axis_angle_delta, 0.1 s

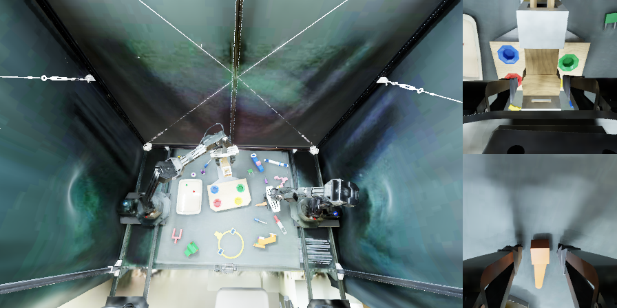R 43 -222 14, -5 18 -98, -97 -22 1, 35. L 205 34 225, -26 -6 -97, 22 -98 0, 53. Camera -218 19 1240, 44 -2 -90, 1 -100 2

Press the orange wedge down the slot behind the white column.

right position: 0.0 0.0 -0.3; rotation: -0.49 0.63 0.60 0.2; gripper: 3.4
left gripper: 5.3
